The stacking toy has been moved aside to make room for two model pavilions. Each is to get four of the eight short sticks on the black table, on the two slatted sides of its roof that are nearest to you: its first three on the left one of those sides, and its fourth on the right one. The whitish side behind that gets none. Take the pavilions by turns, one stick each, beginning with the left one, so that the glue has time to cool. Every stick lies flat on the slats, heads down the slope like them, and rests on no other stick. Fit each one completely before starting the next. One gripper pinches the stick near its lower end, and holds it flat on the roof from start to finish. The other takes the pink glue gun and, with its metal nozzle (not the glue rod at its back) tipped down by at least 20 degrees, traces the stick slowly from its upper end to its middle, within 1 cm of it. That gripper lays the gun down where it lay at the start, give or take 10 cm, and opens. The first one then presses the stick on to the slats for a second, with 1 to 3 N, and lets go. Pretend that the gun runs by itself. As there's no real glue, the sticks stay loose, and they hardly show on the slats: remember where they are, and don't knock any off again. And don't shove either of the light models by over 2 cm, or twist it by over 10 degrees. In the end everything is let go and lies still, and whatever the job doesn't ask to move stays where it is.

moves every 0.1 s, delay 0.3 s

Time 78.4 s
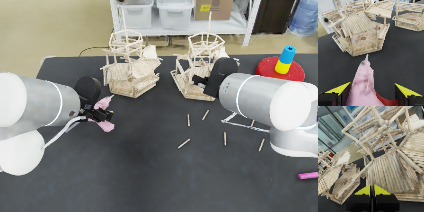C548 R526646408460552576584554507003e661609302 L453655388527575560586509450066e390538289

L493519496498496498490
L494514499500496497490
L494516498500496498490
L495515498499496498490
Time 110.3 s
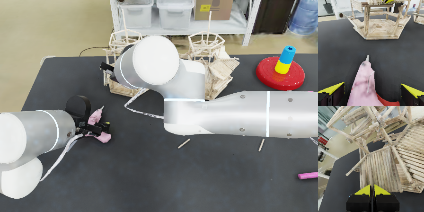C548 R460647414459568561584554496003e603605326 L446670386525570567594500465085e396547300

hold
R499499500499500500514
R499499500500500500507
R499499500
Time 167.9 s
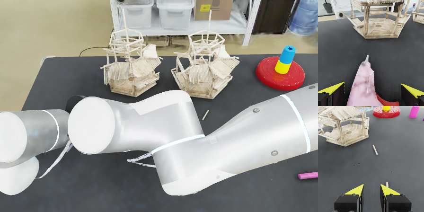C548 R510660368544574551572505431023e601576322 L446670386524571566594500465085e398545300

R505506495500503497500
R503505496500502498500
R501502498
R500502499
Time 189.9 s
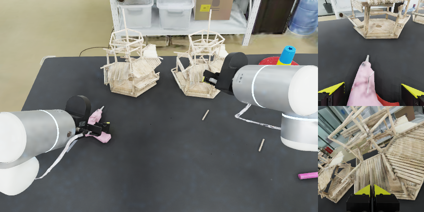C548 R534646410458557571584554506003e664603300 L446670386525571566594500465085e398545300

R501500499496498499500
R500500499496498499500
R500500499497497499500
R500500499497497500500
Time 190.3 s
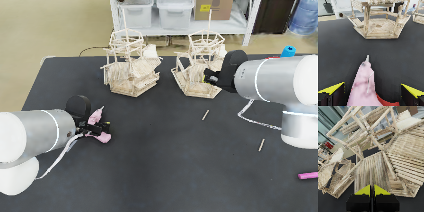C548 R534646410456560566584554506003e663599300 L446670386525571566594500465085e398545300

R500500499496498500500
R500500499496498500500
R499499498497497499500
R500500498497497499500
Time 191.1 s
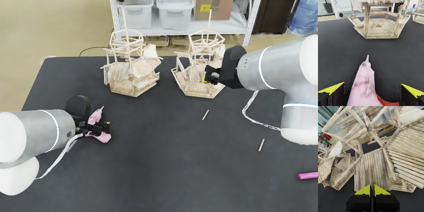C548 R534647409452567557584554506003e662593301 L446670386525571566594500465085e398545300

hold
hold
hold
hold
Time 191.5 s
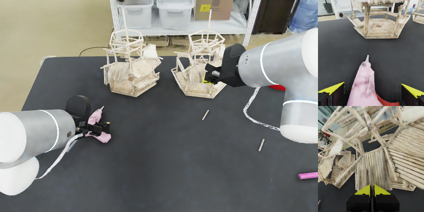C548 R534646409451569554584554507003e661591301 L446670386525571566594500465085e398545300

hold
R499500500500500500514
R499499499500500500507
R498499499
hold
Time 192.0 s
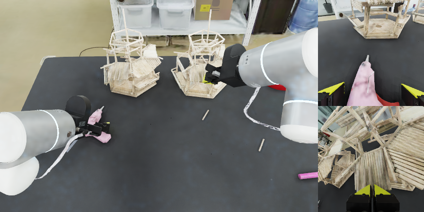C548 R534646409451569554584554507005e661591301 L446670386525571566594500465085e398545300

R502495495
R506490491
R508492478500502499513
R508496468500503498513
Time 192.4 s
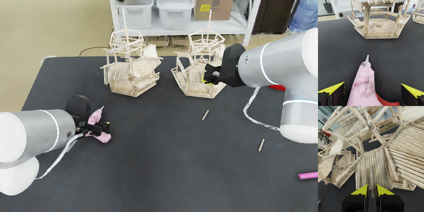C548 R534646409451569554584554507011e661590301 L446670386525571566594500465085e398545300

R505499472500502498508
R502505483501507493500
R501511491501512488500
R493511489501511487500
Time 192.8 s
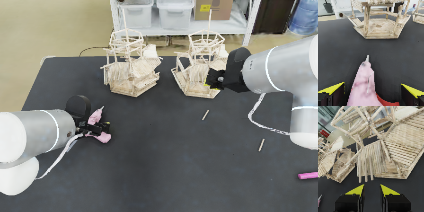C548 R536644400454570555585553504022e665587297 L446670386525571566594500465085e398545300

R490510489501512487500
R490511490501512486500
R487511489501511486500
R486512488501511487500
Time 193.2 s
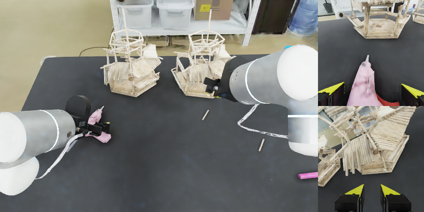C548 R539649398477575562592538488023e662582298 L446670386525571566594500465085e398545300

R486513489501511486500
R486514489501511486500
R484513489501511487500
R485515492501508489500
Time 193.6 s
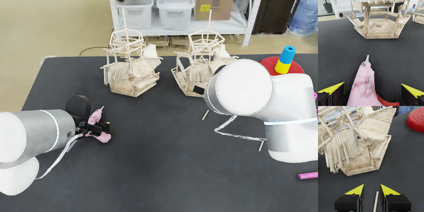C548 R539655395505576564593520469023e651576305 L446670386525571566594500465085e398545300

R486514495501505492500
R492514497500505494500
R495512498500504496500
R495509499
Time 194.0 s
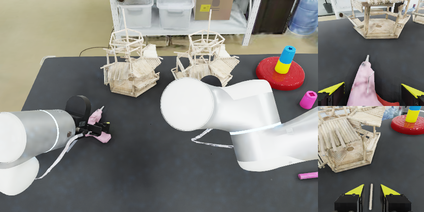C548 R536660392528573563589505455023e635574313 L446670386525571566594500465085e398545300

R497508499
R499507501
R499507501
R500508500
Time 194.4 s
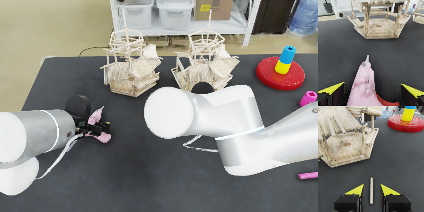C548 R535664391534571561587501451023e629575316 L446670386525571566594500465085e398545300

R500508500500501499500
R500506500
R499503500
hold
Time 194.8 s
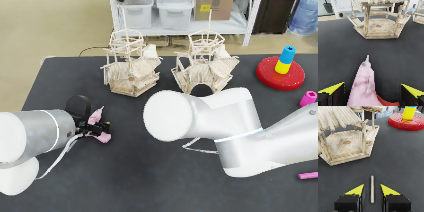C548 R535666391534571562587500451023e628575317 L446670386525571566594500465085e398545300

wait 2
R500503500500500500495
R499506499500500500495
R500508499500500500495
R500506499500500500495
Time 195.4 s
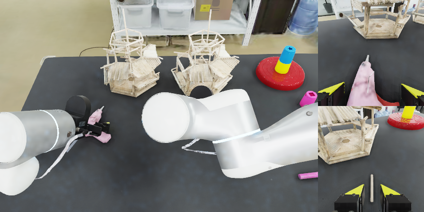C548 R534668391535571561587500450022e627576317 L446670386525571566594500465085e398545300

R501506499
R500506500
R500507500
R501506500
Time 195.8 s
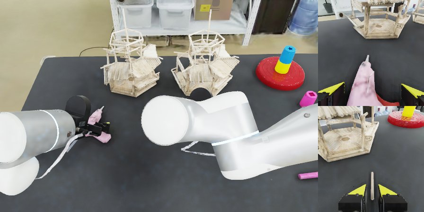C548 R534669390535571561587500450015e627577318 L446670386525571566594500465085e398545300

R501504500500500500495
R501502500500501500495
R501502499499500500495
R500502499499500500495
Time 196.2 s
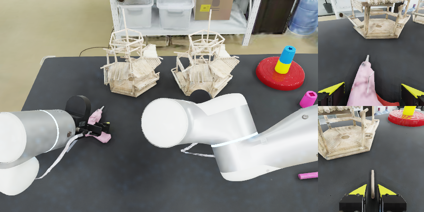C548 R534671390535570562587500450014e626578318 L446670386525571566594500465085e398545300

R500502499499500500495
R501502499500500500495
hold
hold
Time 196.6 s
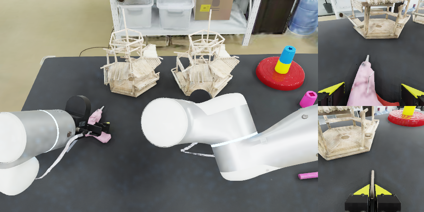C548 R534671391535571561587500450004e626578318 L446670386525571566594500465085e398545300

hold
R500501500499500500508
hold
hold
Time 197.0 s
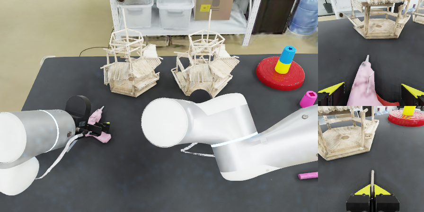C548 R534671391535570562587500450003e626578318 L446670386525571566594500465085e398545300

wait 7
R498493501
R496485503500499500500
R487474509501493502500
R479465514503487504500
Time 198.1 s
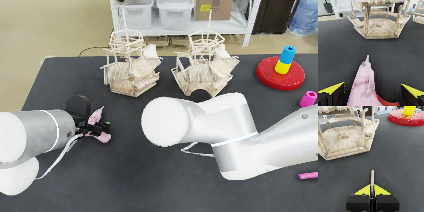C548 R534671391535571561587500450003e626578318 L446670386525571566594500465085e398545300

R478467518503484506500
R482476518502483506500
R486481519502484505500
R486482519503484505500
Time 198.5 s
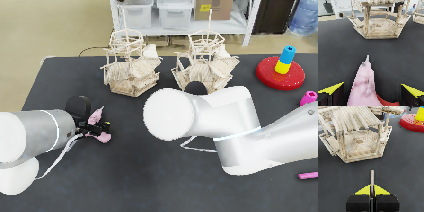C548 R527663393524572565593502463003e629576317 L446670386525571566594500465085e398545300

R484481519503483506500
R485482520502483505500
R487482522502484505500
R486481522502484506500
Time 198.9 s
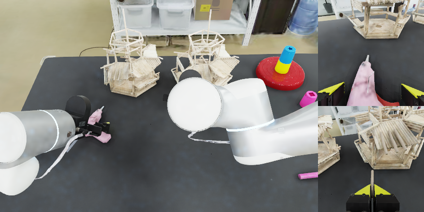C548 R517657398500571570599510490003e636579315 L446670386525571566594500465085e398545300

R484482520502484506500
R483483521502484505500
R482483520502483505500
R481482520502484506500
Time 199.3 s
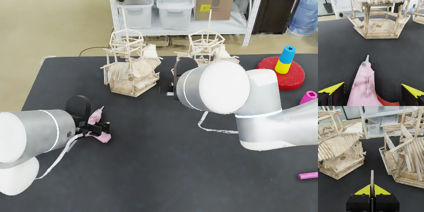C548 R509650403475569568597517517003e640584314 L446670386525571566594500465085e398545300

R482485522502485506500
R481488522502485505500
R488493516501492503500
R490498514501495502500
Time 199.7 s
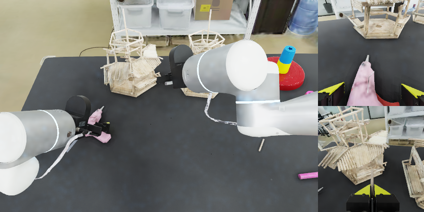C548 R500644409453565560587523543003e639589316 L446670386525571566594500465085e398545300

R486499511501494501500
R488502514501496501500
R489500511501496501500
R492500508501497501500
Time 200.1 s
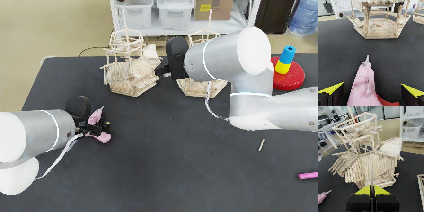C548 R495643415443563553580526554003e634593318 L446670386525571566594500465085e398545300

R494499507
R495500506501498500500
R495499506
R495499506500499501500
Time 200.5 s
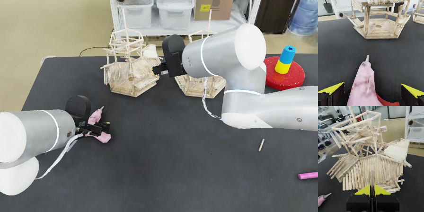C548 R492644418439562551577527558003e630595320 L446670386525571566594500465085e398545300

R494499505
R495499505501499500500
R496497503
R498496502
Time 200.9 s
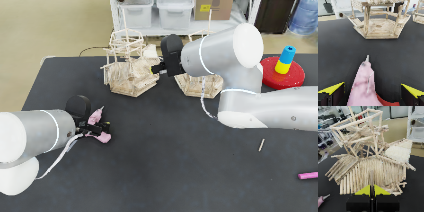C548 R491645420438561549575528560003e628597321 L446670386525571566594500465085e398545300

R499496501
R499496501
R499496501
R499496501
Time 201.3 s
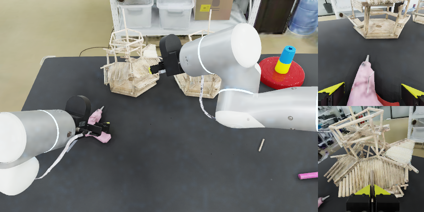C548 R490646421438561549575528560003e627597321 L446670386525571566594500465085e398545300

R500497501
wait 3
R500501502500499500500 L499500498
R500503504 L499500495
R499504504 L499500496500500501460
R498504501 L500500498500500501460
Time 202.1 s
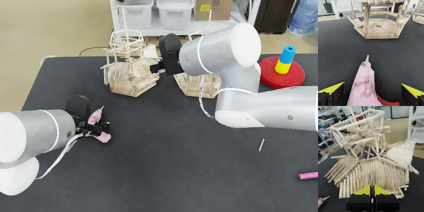C548 R490645421438561549574527561003e626597322 L446670386525571566594500465085e398545300

R498503499 L501499500500500500460
R499502499 L501499500500500500460
R499502499 L501499500500500500460
R499502499 L500499500500500500460
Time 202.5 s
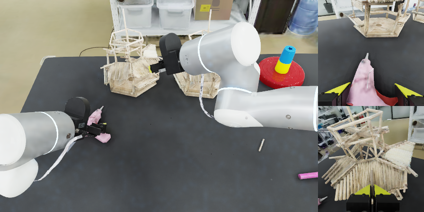C548 R490646422437561549574527561003e626598322 L446670385524571566594500466066e399545300

R499502499 L501491500499501501490
R500502499 L501483500497503502490
L503468501496505503490
L503455506497506503490
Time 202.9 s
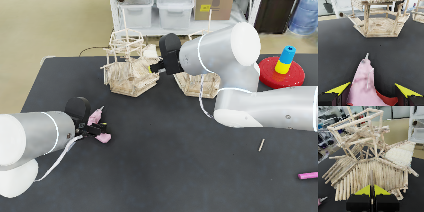C548 R490646422437561549574527561003e626598322 L446670385524571566594500465066e398544299

L505452508498505502490
L507453511497505502490
L508455513495507504490
L509452516495508504490
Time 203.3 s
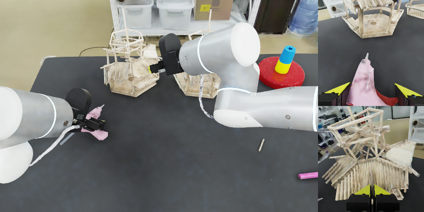C548 R490646422437561549574527561003e626598322 L446662384523579557591504458066e387539288

L511454523496508504490
L513457529496508504490
L513462529496508505490
L517464529496508505490
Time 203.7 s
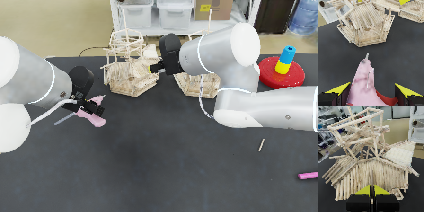C548 R490646422437561549574527561003e626598322 L448649387522586545585506448066e380535278

L521467529495508506490
L524468529495508506490
L528472531496508506490
L530477531496508506490
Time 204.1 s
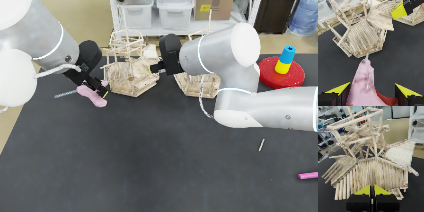C548 R490646422437561549574527561003e626598322 L452638395520592533578506437066e383533278

L530482528496507505490
L520487520499504502490
L515493518499503502490
L511499516497503503490
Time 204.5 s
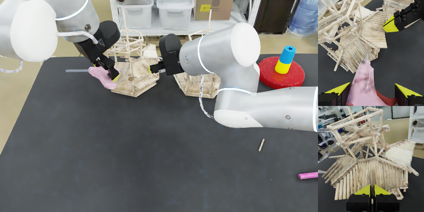C548 R490646422437561549574527561003e626598322 L461631403515596522570506428066e392534286

L514499518498503503490
L514498515499503502490
L511497512499503501490
L507498509
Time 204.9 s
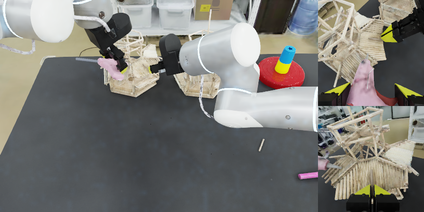C548 R490646422437561549574527561003e626598322 L466629409512598518566506425066e399536292

L505498508500501501490
L504500506
L505500507499501501490
L504500506
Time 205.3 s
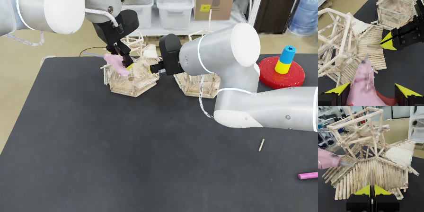C548 R490646422437561549574527561003e626598322 L470629413511598516563505423066e404539296

L505499507
L505499506500501500490
L504499505
L502499503
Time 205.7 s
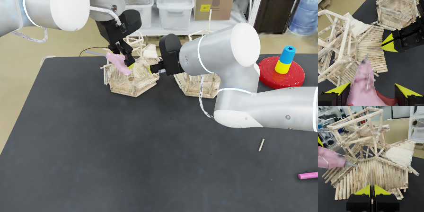C548 R490646422437561549574527561003e626598322 L471630414510599514562505422066e406540298

L500499502
hold
hold
hold
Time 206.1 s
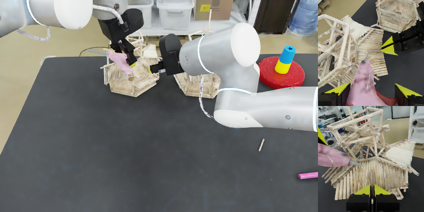C548 R490646422437561549574527561003e626598322 L472630416510599514562505422066e407541299

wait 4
L501502501
L502504501
L502506502
L502507502
L502506502
L501506502
L501503502
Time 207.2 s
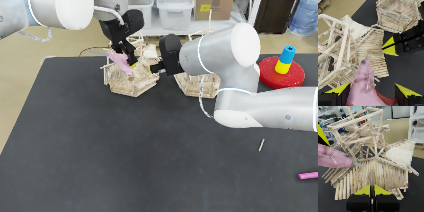C548 R490646422437561549574527561003e626598322 L473631416510599514562505421066e408542300

hold
L500500500500501500490
L501500499
L501500499500501500490
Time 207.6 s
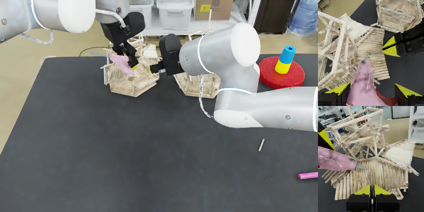C548 R490646422437561549574527561003e626598322 L473633417510599514562505421066e408542301

L501500498
L502500497499502500490
L502501497
L502500498
L501501498500502500490
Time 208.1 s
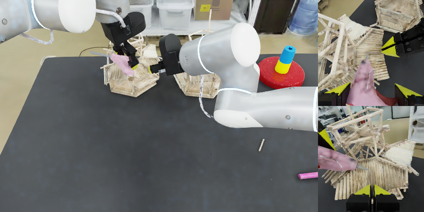C548 R490646422437561549574527561003e626598322 L474633416510599513560505420066e408543301

L501501497
L502501497
L501500498499502500490
L501500498
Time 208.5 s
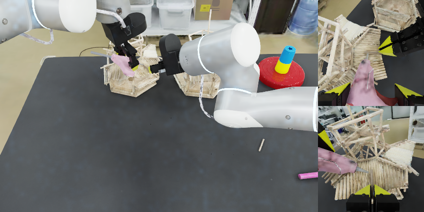C548 R490646422437561549574527561003e626598322 L474633416510599513559504419066e408543301

L501499499
L501500498500501499490
L501500497
L501501497500502500490
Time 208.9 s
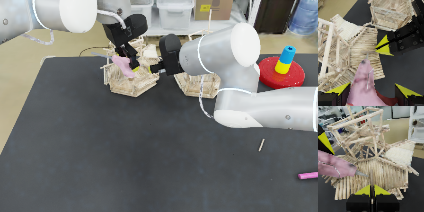C548 R490646422437561549574527561003e626598322 L475634415510599512557504418066e408543301

L501500498
L501500498500502500490
L501500497
L501500497499502500490
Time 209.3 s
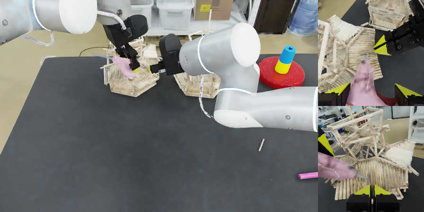C548 R490646422437561549574527561003e626598322 L475634414511599511556503417066e408543301

L501500497
L501500498
hold
hold
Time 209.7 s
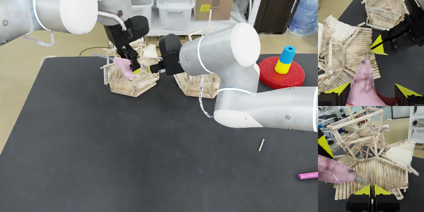C548 R490646422437561549574527561003e626598322 L476634413511599510554503416066e408543301

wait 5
L495494501501498500490
L489488501501496500490
L482484491503493499490
L477484480505491498490
L479490477504494498490
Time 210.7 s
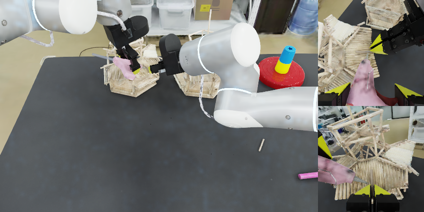C548 R490646422437561549574527561003e626598322 L475633413512599511555502416066e407542300

L480499472504493497490
L481506468506491495490
L483510466505493496490
L485520467505492495490
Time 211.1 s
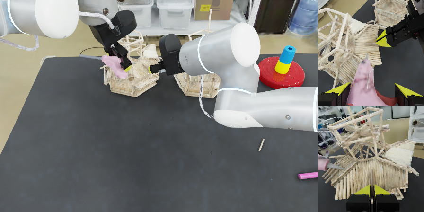C548 R490646422437561549574527561003e626598322 L469627408514597519564506424066e399536291

L488527470507491493490
L490529472504494495490
L489533472504493495490
L492530475507491493490
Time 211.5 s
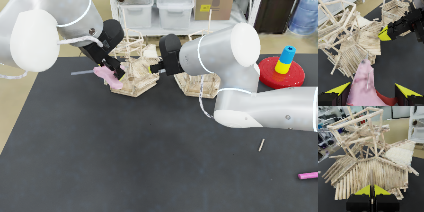C548 R490646422437561549574527561003e626598322 L464629399519593533575508434066e390532282

L491531475504494495490
L490536477503494496490
L491535482507491494490
L493536482504493496490
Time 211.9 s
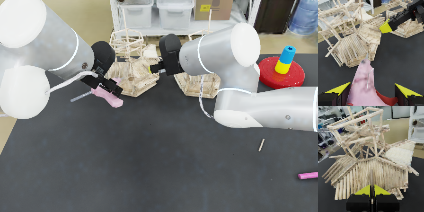C548 R490646422437561549574527561003e626598322 L462639391523586544582507443066e385532279

L492543487503495497490
L495537497505494496490
L492542497503494498490
L493531499503497500490
